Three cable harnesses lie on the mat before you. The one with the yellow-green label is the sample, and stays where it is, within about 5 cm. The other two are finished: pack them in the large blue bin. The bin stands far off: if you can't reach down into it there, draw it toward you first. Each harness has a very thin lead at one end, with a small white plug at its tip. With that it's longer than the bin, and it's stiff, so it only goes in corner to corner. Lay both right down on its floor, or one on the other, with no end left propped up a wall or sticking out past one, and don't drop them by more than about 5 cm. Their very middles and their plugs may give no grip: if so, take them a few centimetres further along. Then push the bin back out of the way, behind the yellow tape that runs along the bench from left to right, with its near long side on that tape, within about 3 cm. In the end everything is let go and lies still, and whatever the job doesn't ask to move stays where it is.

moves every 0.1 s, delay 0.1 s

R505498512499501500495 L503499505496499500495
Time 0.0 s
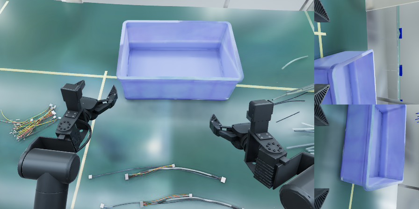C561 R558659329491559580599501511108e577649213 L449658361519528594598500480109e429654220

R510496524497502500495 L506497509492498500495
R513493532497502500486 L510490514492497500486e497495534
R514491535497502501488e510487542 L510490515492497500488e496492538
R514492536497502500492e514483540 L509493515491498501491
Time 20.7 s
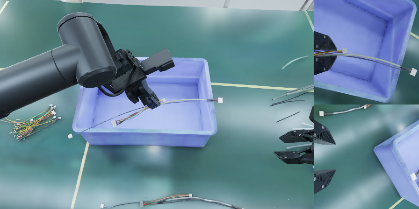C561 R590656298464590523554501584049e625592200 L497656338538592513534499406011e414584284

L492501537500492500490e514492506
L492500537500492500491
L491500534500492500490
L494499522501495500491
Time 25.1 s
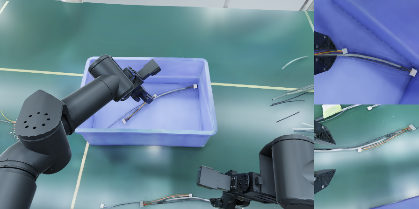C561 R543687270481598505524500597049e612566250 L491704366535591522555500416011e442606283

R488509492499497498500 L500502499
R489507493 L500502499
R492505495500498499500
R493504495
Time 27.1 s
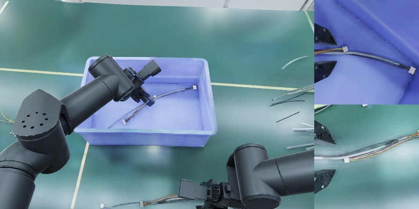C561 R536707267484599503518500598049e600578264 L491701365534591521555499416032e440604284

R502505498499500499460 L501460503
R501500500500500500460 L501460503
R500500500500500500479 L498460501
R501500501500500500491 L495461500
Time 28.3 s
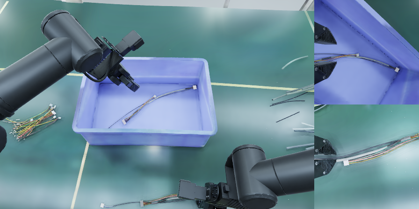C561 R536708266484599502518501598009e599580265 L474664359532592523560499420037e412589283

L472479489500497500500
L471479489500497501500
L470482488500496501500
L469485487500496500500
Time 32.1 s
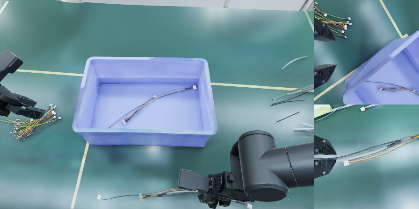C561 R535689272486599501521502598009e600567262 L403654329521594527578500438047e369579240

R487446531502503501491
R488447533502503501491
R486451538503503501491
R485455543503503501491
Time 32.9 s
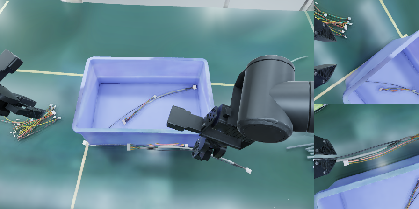C561 R528659297486599503532501595009e592548262 L403654329521594527578500438047e369579240

R490493523501504501491
R488495528500506500491
R486495534500507500491
R490498521500505500491
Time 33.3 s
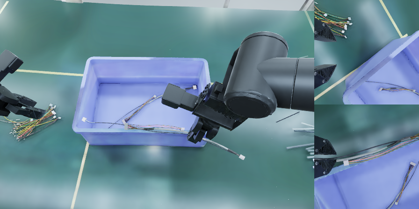C561 R524655311486599506541501591009e585547266 L403654329521594527578500438047e369579240

R490501522500505500491
R488503528499506501491
R487503533500507501491
R491503521500505500491
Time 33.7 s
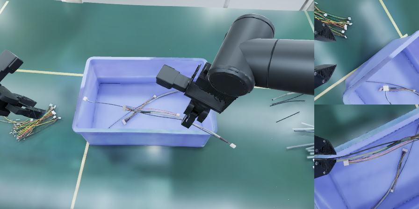C561 R521655322486599507549500587009e577548271 L403654329521594527578500438047e369579240

R490503521500504500491
R488504528499506500491
R487504532500507500491
R490504521500505500491
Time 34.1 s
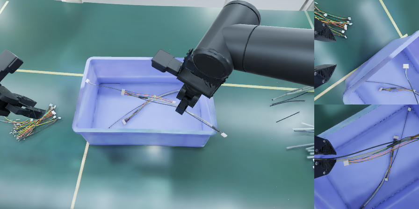C561 R518656334488599508556500583009e568551275 L403654329521594527578500438047e369579240

R492504517500504500491
R492504517499504501491e487515507
R492503515500503501491e489516507
R491503511500503501491
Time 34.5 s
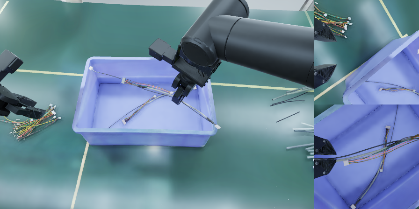C561 R516657341488599509561500579009e562555278 L403654329521594527578500438047e369579240

R492502509
R493502507499501501491
R495502506
R496502506500501500491
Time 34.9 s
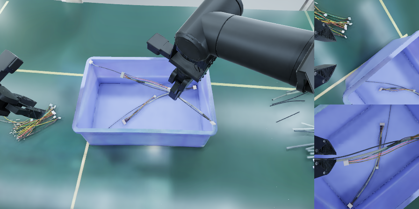C561 R514657345488599509563501578009e558558279 L403654329521594527578500438047e369579240

R496502506500502500491e496512503
R495502505e496513504
R492503502
R494502500
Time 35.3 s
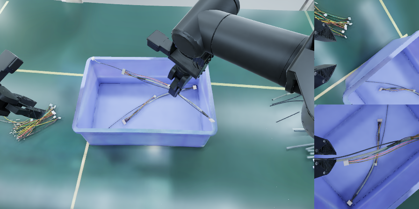C561 R514658347488599509565500576009e556561280 L403654329521594527578500438047e369579240

R496501499
R497500499
R497500499
R497500499
R497501499
R498501499
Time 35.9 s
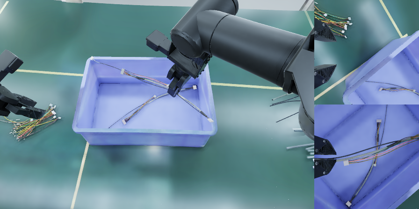C561 R514658347488599509565501576009e556562280 L403654329521594527578500438047e369579240

hold
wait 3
R499510500
R498520500499501500491
R499531499
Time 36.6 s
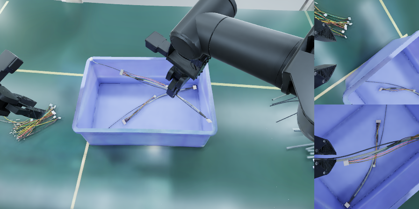C561 R512662347488599509565501576009e555564280 L403654329521594527578500438047e369579240

R500536499
R502539499
R502524499
R502524499e500522502
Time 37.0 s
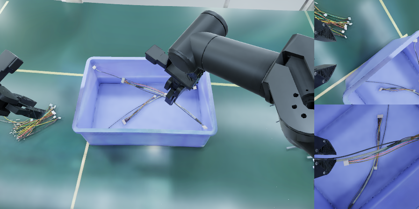C561 R512675346488599508565502576009e554573282 L403654329521594527578500438047e369579240

R501529501e499527501
R499539496
R500524498
R501522498
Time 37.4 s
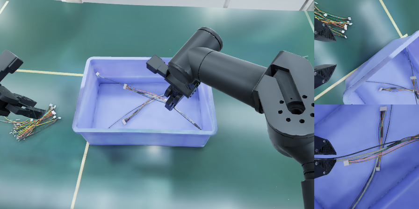C561 R512686346488599508565502576009e553581282 L403654329521594527578500438047e369579240

R501524501
R502527498
R502521499
R502515500
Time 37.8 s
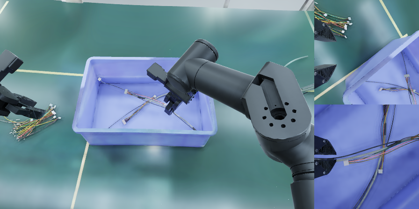C561 R512694347488599508565502576009e551586282 L403654329521594527578500438047e369579240

R501513500e497515498
R501511500e497514498
R498510497
R500508500
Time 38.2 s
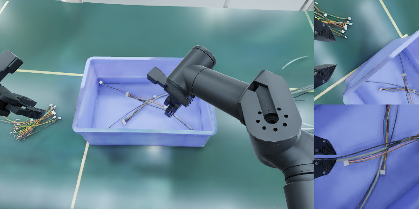C561 R513699347488599508565502576009e550591281 L403654329521594527578500438047e369579240

R500507501
R501508500
R502508500
R501504500
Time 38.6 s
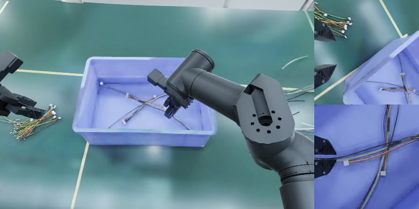C561 R512702347488599508565502576009e549593281 L403654329521594527578500438047e369579240

hold
hold
hold
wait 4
R501500500500500500523
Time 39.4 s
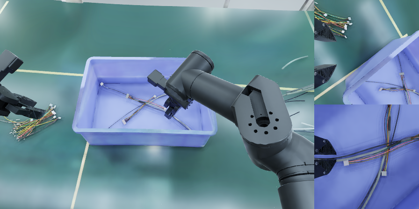C561 R512702347488599508565502576009e548593281 L403654329521594527578500438047e369579240

R501500500500500500523
R501500500500500500519
R500500500500500500507
hold
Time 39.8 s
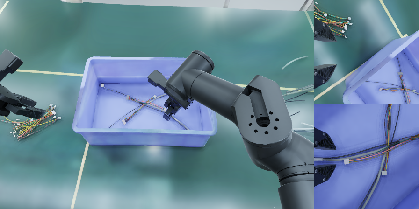C561 R513702347488599508565502576031e549593281 L403654329521594527578500438047e369579240

hold
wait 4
R500487500
R500474500
R499464503
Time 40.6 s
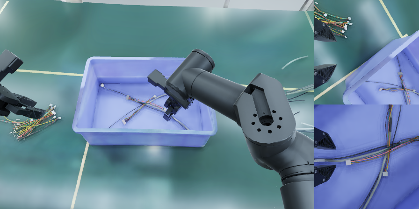C561 R513698346488599508565502576031e550590281 L403654329521594527578500438047e369579240

R499462502
R499461502
R499473502
R500474498501501500500 L505501496500498500500
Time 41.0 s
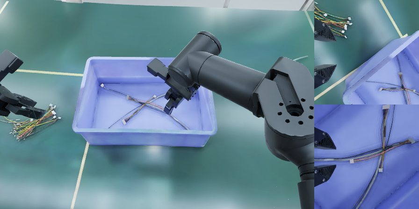C561 R513684347488599508565502576031e555581282 L403654329521594527578500438047e369579240

R502469492501503500500 L511502492501496500500
R502462493502504502500e525487498 L513503490501497500500
R500474496502502502500e518493498 L507502492
R500478490502505503500 L512503489501496499500
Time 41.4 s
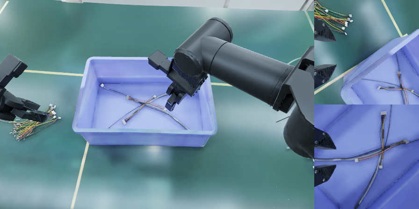C561 R514673344488599511568500573031e563577281 L407655326520594529581501441047e368580238

R504475482503509502500 L519504485502493499500
R507470482504510503500 L522506482502494499500
R504480488503506502500 L514504488502496499500
R505483484503506502506 L514504487501496499500
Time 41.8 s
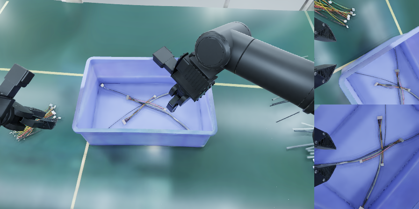C561 R516663337488598517577498564031e576575278 L414656320518592533586502449047e367580234

R507481476504508502506 L519505484502494499500
R511479473505509502505 L523507480502493499500
R507486482503506502500 L515506486500496500500
R508494478503506502500 L515506486500496499500
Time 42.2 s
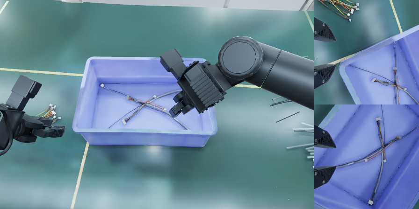C561 R519656328487596524583497555037e589574272 L420658313516592537590502456047e366581230

R511497471504509502500 L520505485502494499500
R513499463503509502500e534500477 L523508479501494499500
R508500475502506501500e520498485 L516506486501496499500
R508504476503506501506 L516510488501496499500
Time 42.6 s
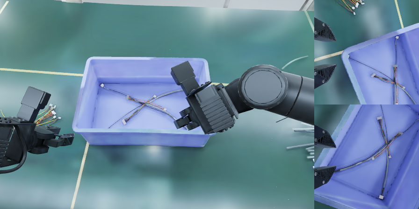C561 R523655318489595530590496544037e600575264 L428659308514590541593502464047e365581228

R511507472504509502506 L519514488501494499500
R513512463503509502500 L524517483501494499500
R508509474501506501500 L517512488500496499500
R506517479501506502500 L515517492500496499500
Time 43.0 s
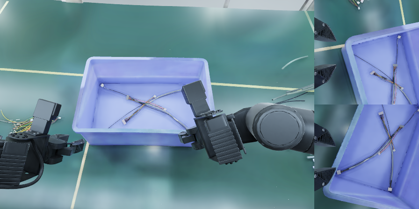C561 R526658307491593537594496533042e607579257 L435664304511589544596502472047e365583229

R508525482504509502500 L515522498502494499500
R510534474503510502500 L519528493501494498500
R505523481500506501500 L512519494500496499500
R503525491500506501505e499511500 L509520497500496499500
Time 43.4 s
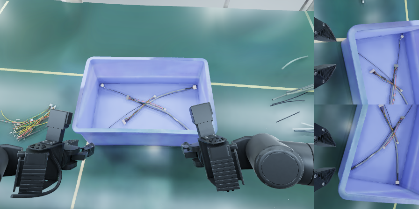C561 R529667301494590543598497522042e610586253 L439672303508588548598502481047e367587233

R501531503504509502505 L509524505502494499500
R502538499502509502500 L509530502500494499500
R502529497500506501500 L506522501500496500500
R502523500501506500500 L504517501500496500500
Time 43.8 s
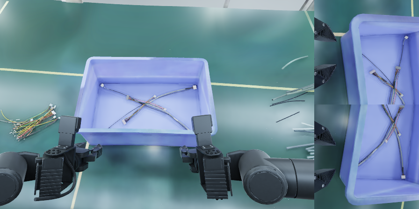C561 R530676303496588548599498511047e609592253 L442680305505586551599501488047e369591237

R501520504502506501500 L504516503500496499500
R500521501501505501500 L504516502500497499500
R501517501500504500500 L503513502501497500500
R501514500500503500500e494505505 L502511501
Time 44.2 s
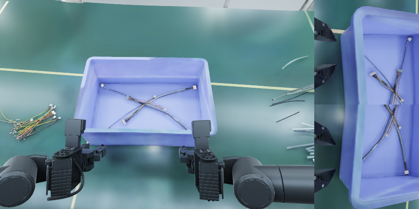C561 R530685304499586551600499503047e607597254 L444686307503585552600501494047e371595241

R501510502501503500500 L502509500500499500500
R501509502 L502507501500498500500
R501508502501502501500 L502507501
R501509501 L502507501500499499500
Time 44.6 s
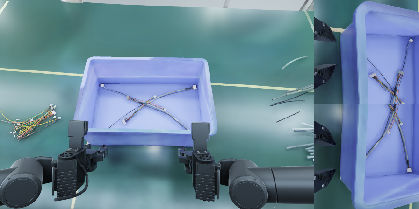C561 R530688306500585553600500500047e605599255 L445688307502585552600501496047e372597243

R501510500500502500500 L502507501501498499500
R500506501 L502506500
R500503499 L501504499
hold
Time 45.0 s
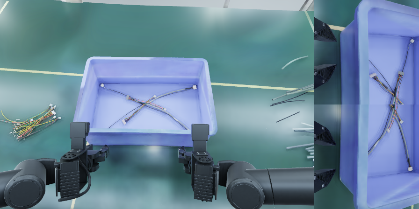C561 R530690306500585553600500498047e604601256 L445690308501585553600500498047e373599243

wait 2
R501501505 L500501505
R501501510500501500500 L501501510
R500500513 L501500513500501501500
R499500513 L501499513
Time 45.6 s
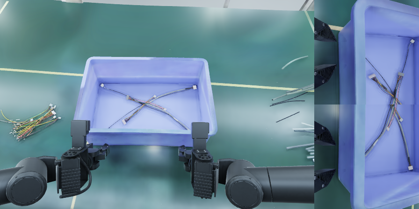C561 R530691308501585552600500497047e604601256 L445691310501585552600501497047e374599245

R500498513502501500500 L501497514
R501496514 L501497514
R502495518502501500500 L502494521503500500500
R503493526504501500500 L503491529505500500500
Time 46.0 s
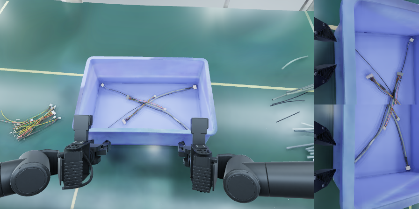C561 R531691312502585553600500497047e603600258 L445691315501585552600501497047e375599248

R504492532506501500500 L504490535506500499500
R505492535506501500500 L505491538506501499500
R505492537506501500500 L505492539506501500500
R506493537506501500500 L505493539506500500500
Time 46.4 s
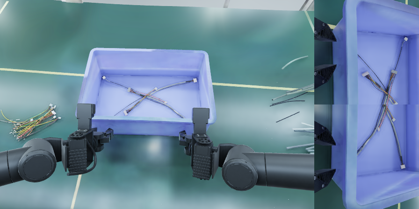C561 R532689324502581558600500496047e601599259 L448689327502582557600501496047e379600253

R506494536505501500500 L504493539506500500500
R506494535505501500500 L504493538506501500500
R505494535506501500500 L504493537506501500500e510508510
R505494533506501500500 L503494536506500500500e511509509
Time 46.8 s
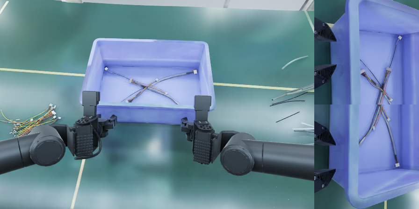C561 R535688337503577564600500495047e599599262 L450688341503578563600501494047e383602258

R505494532505502500500 L503495534505500499500
R505494532505502500500 L504495533505500500500
R504494532505501500500 L503494534505500500500
R505494531505501500500 L504493533505500499500
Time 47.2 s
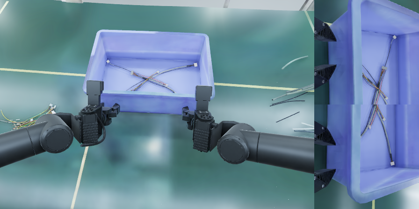C561 R536688347504574567600501494047e596599264 L451688352503575567600501494048e387604262

R505494530505501500500 L503493532505500500500
R504494530505501500500 L503493531505500500500
R504494529505501500500 L503493531505501500500
R504494528504501500500 L503493531505500500500
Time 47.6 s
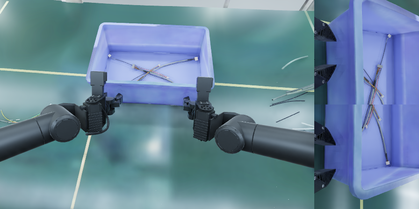C561 R538687358504570571600501493047e593599266 L453687363504571570600501493048e393606266

R505495527504501500500e489498508 L503494530505500500500e513507508
R505495527504501500500 L503494529505500499500e513508507
R505495526504501499500 L503495526504500499500
R504495525504501499500 L503495526504500499500
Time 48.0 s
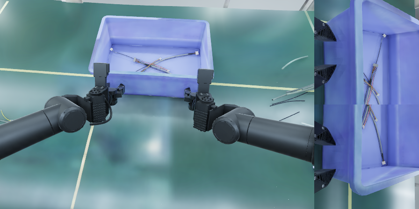C561 R540686368505567575600501493047e588599269 L455686374505567574600501492048e398608269

R504495524504501500500 L503494527504500500500
R505496523504501500500 L502494526504500500500
R505496523504501500500 L502494525504500500500
R504496522503501500500 L502494525504500500500
